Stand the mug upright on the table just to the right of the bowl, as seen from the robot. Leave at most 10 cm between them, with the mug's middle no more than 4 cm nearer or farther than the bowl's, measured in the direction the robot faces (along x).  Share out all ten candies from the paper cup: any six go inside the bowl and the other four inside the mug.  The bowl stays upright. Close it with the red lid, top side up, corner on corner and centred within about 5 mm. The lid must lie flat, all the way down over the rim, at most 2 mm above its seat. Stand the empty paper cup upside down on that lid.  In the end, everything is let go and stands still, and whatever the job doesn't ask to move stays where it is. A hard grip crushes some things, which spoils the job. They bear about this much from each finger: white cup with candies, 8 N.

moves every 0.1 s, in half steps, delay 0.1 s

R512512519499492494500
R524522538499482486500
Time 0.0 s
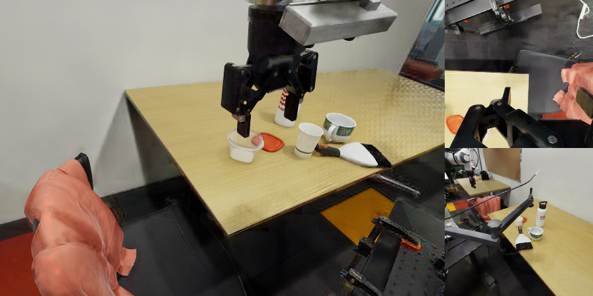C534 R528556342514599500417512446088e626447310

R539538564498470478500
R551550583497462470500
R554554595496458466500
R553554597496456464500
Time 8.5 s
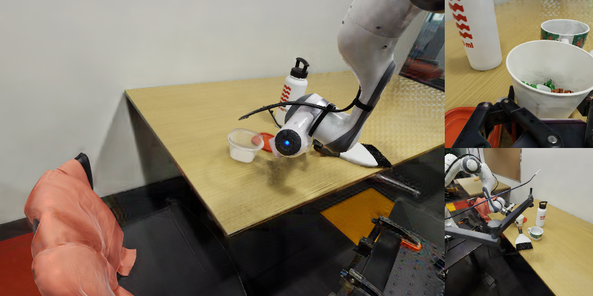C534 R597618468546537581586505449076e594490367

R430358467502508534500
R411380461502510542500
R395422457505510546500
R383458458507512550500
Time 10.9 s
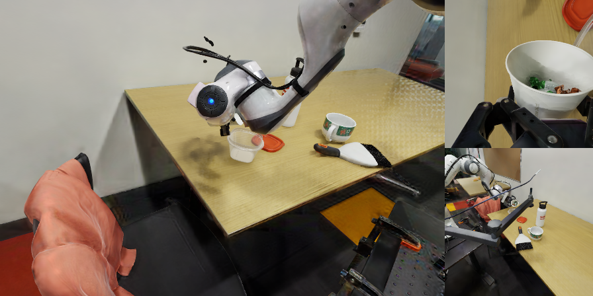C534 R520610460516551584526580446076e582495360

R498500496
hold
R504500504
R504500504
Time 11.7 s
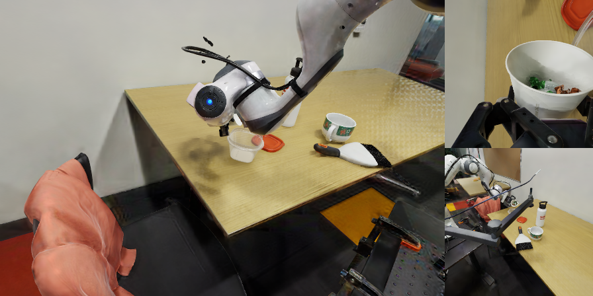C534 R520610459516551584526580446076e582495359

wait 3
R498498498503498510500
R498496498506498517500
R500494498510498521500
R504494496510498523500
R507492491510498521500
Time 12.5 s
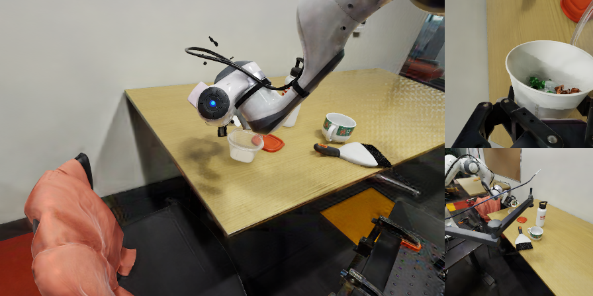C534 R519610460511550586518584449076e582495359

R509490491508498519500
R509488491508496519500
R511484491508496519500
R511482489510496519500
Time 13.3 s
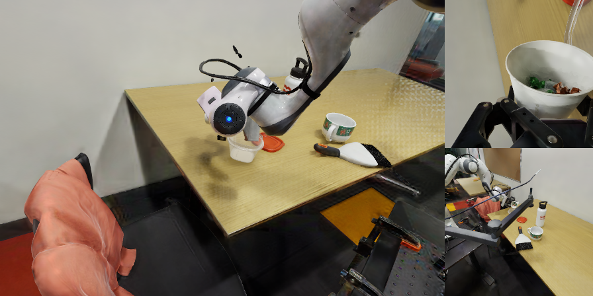C534 R520611460502544590499590456076e582494359

R513478487508496517500
R513478487510496517500
R513476487510496517500
R513476489507498511500
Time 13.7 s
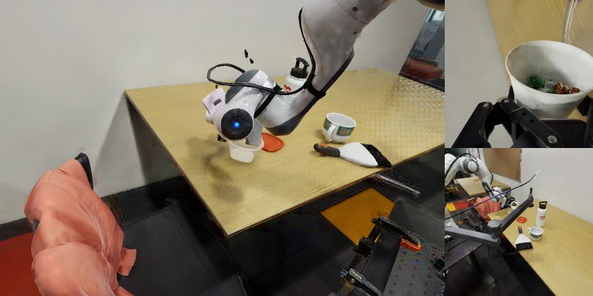C534 R520611459497542591491590458076e582493359

R511476489507498505500
R509476491506498501500
R507476491506498501500
R507478491506498499500
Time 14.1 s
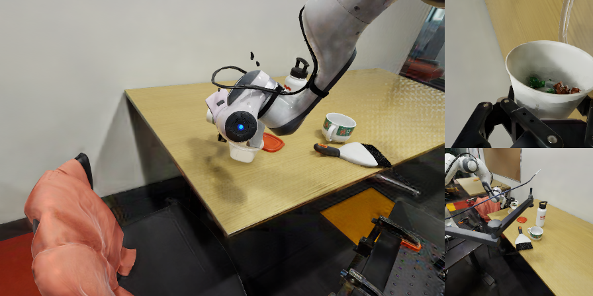C534 R521611459496541591488590459076e583492359

R507480491
R505486493
R504492496
hold
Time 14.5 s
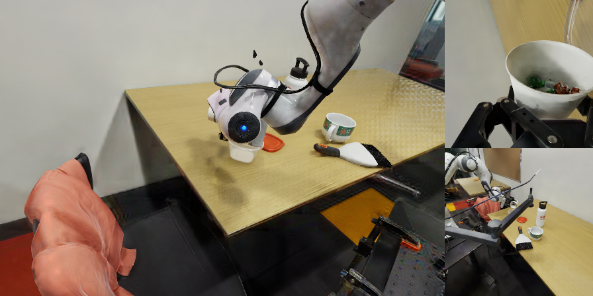C534 R521608458496539592489591461076e583490358

hold
R498504500
R496504502
R496504502
R496504502
R496504502
R496504502
R498504502
R498504502
R498504504
R498504504
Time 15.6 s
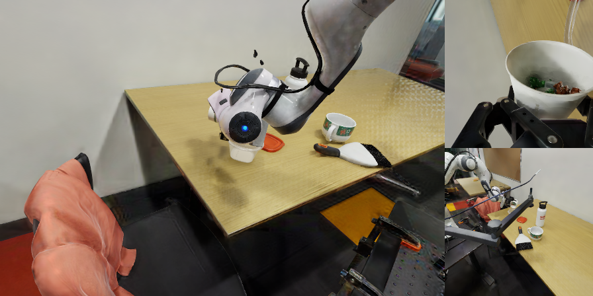C534 R522608458496539592489591461076e583490357

R510488499511500531500
R520474496522498556500
R523476492520498554500
R515502490499498506500
R497520494479500458500
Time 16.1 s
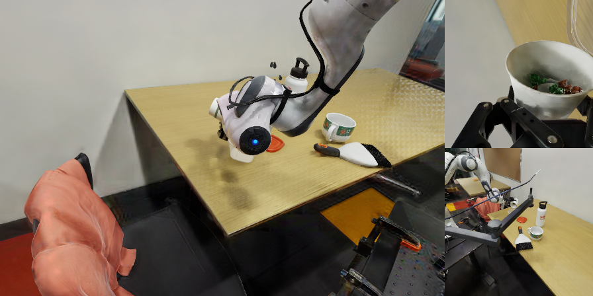C534 R523606458488529595471590469076e583490357

R490514499479500454500
R486506501484500467500
R488506501490498483500
R496510496493498491500
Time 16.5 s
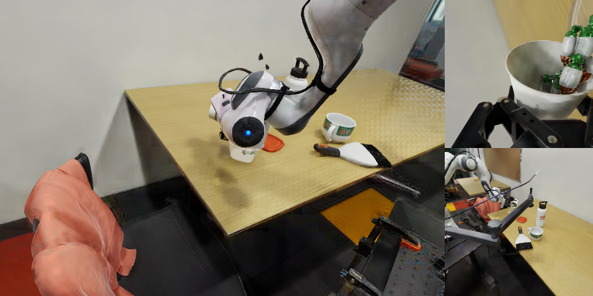C534 R522607459494536593486592464076e583490358

R500512496493500493500
R500512496493500495500
R500512496493500495500
R498508498494500497500
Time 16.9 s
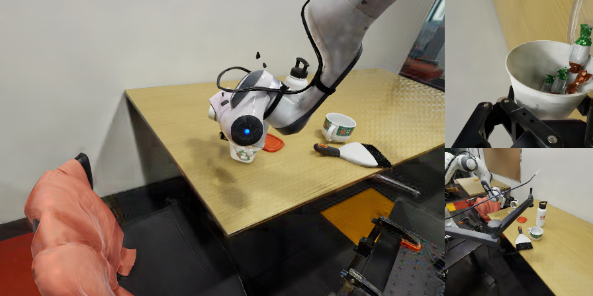C534 R522608458495538593488592462076e583490358

R498504500
hold
hold
hold
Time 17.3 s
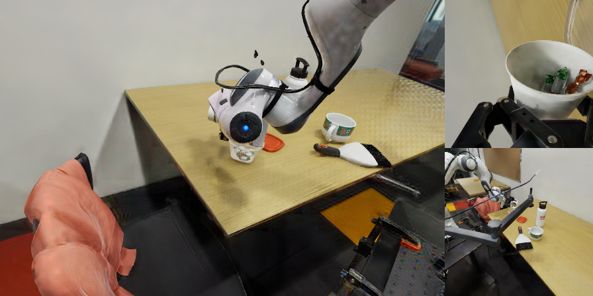C534 R521608458495539592489591460076e583490358

hold
hold
hold
hold
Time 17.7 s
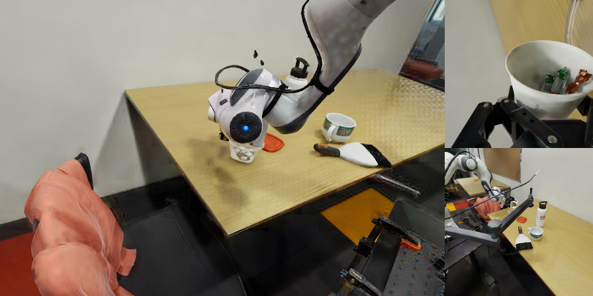C534 R521608458495539592489591460076e583490357

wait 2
R507496505497502492500
R511492511494502485500
R528486519489506471500
R541480528484508461500
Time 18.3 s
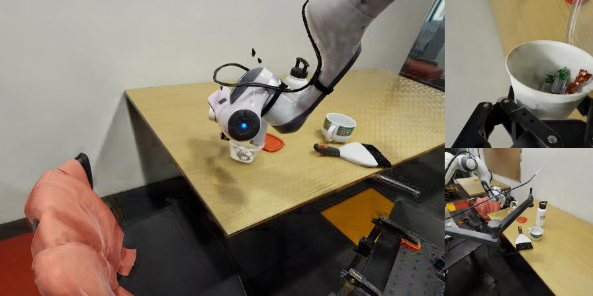C534 R523608459498541591492591459076e583490357

R578480532486512467500
R606482535487514475500
R636488534491518487500
R656492528493520493500
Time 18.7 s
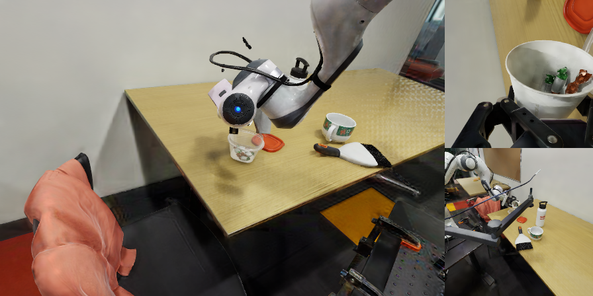C534 R534606466512545588503589454076e585489359

R663492521494522497500
R662492515496522498500
R658490509496522502500
R656488508496522504500
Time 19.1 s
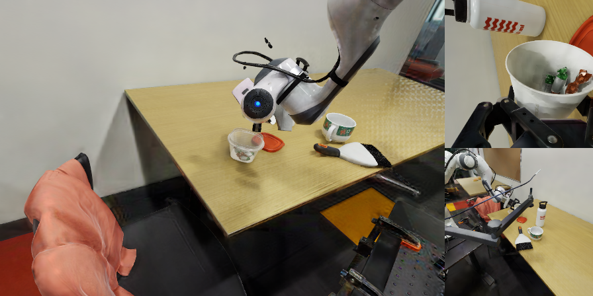C534 R557607472524545586501588453076e591486362

R654488508498522504500
R654488510498522504500
R652488510498522504500
R650490512498520504500
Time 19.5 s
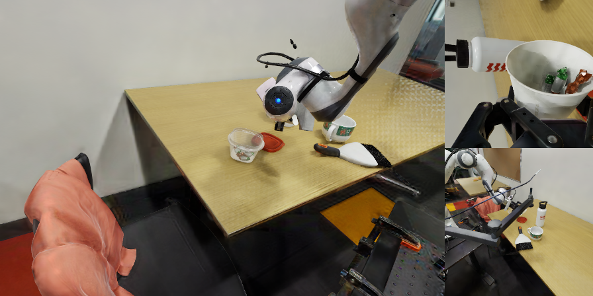C534 R580607476534546582495588453076e596484364

R647490521498520504500
R644490529500520504500
R636492546500520504500
R625494561500522504500
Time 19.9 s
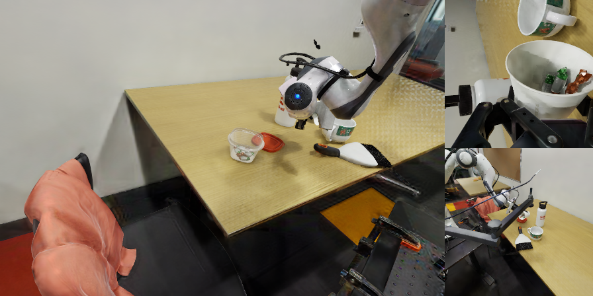C534 R602606482543546578490588454076e602484368

R609496583501520506500
R599504600498520504500
R589510615498520502500
R584516624498520500500
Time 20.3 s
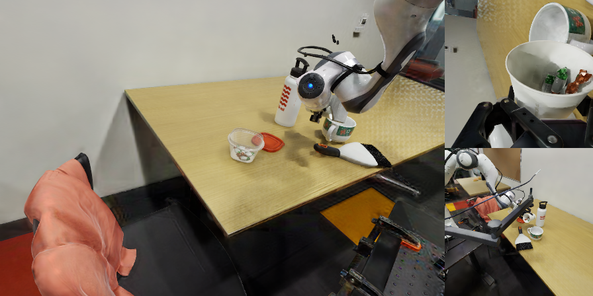C534 R619603495551546572483588456076e608488373

R573520623500516502500
R567524622502516504500
R560530606511512509500
R552532593519512512500
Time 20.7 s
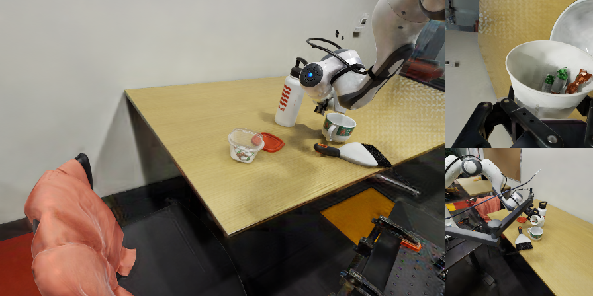C534 R629603511557545568478589460076e612498380

R539532568522508514500
R529530549522508516500
R519522532517504512500
R512512521511502507500
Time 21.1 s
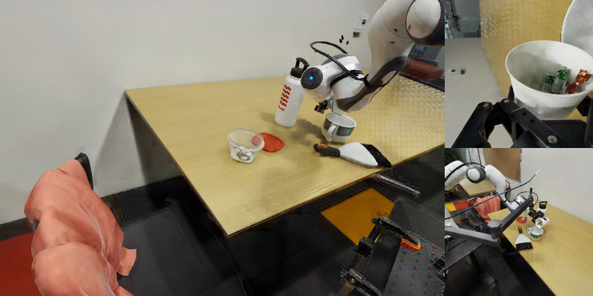C534 R633606519557543570471590469076e615506384

R511506513506500503500
R513504509
R515504506
R515506504
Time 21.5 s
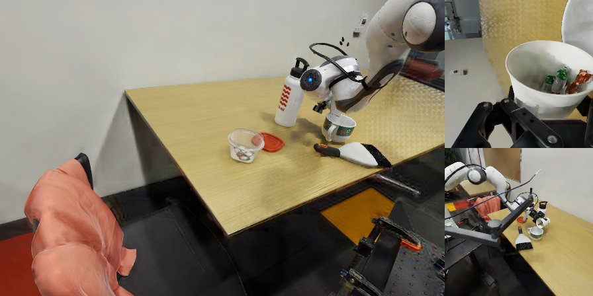C534 R633606520557542571470591470076e615508385

R514506503
R508506501
R502504500
hold
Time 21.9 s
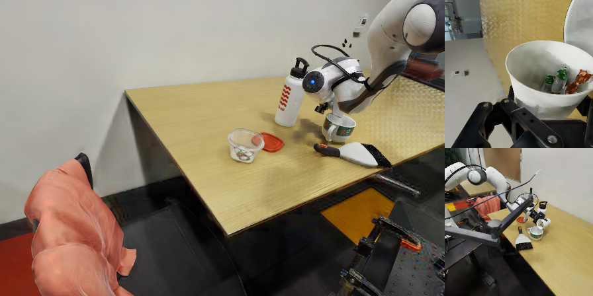C534 R635607521557541571470591471076e616509385

R494500499
R496498498
hold
hold
